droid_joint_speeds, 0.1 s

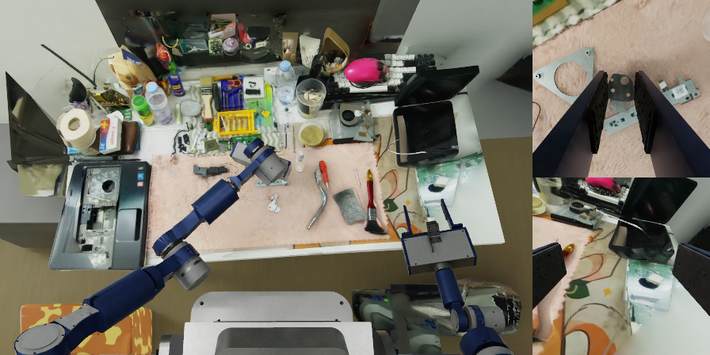R joints -138 69 120 -145 34 34 -14, 386 -395 137, 93 1 -37, 11 -96 26, 86. L joints -131 -123 125 -41 3 80 -25, 537 15 32, 21 -10 -97, -39 -92 1, 21. Camera 57 19 1264, 35 0 -94, 0 -100 0

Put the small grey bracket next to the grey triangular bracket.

[0.00, 0.00, 0.00, 0.00, 0.00, 0.00, 0.00, 0.00, -0.03, 0.04, -0.05, 0.02, -0.01, -0.04, 0.15, 0.81]
